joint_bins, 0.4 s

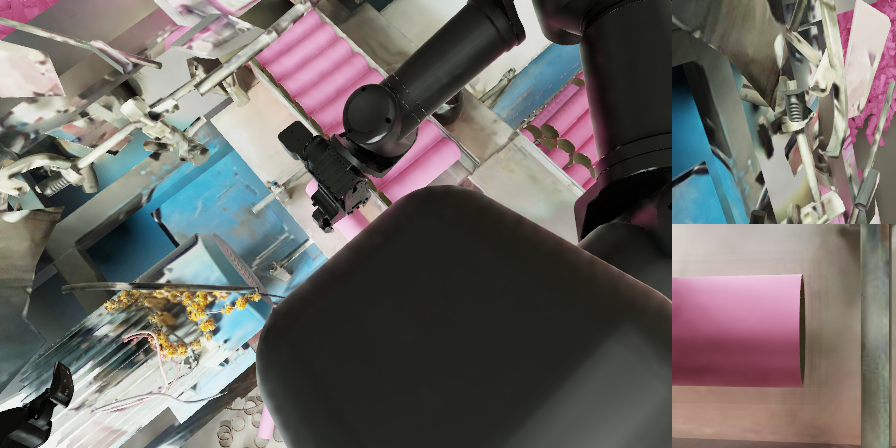R joints 102 -138 -63 -120 -158 7 -66, 258 -103 319, -15 0 -99, 0 -100 0, 72. L joints 16 11 42 -132 -21 52 -80, 359 428 454, 75 -33 -57, -38 -92 2, 107. Camera 143 14 1094, 14 -12 -98, -64 -77 0

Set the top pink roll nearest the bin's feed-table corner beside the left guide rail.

107 141 114 103 103 127 107 172 128 128 128 128 128 128 128 255
